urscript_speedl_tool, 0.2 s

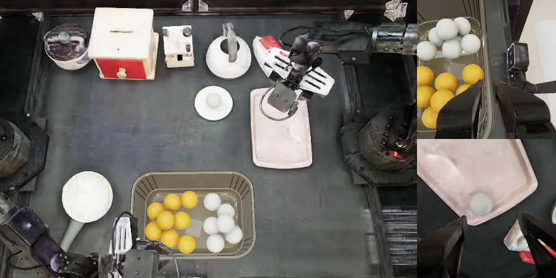R 201 766 415, -3 100 2, -85 -4 52, 56. L -77 741 34, 70 71 8, 2 9 -100, 7. Camera 867, 1 93 35, 100 -1 0

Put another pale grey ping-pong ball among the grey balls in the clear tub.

speedl(in_tool([-0.048, 0.002, 0.061, 0.02, -0.01, -0.18]), a=5) # right
rq_move(57) # right
speedl(in_tool([0.000, 0.000, 0.000, 0.00, 0.00, 0.00]), a=5) # left
rq_move(255) # left
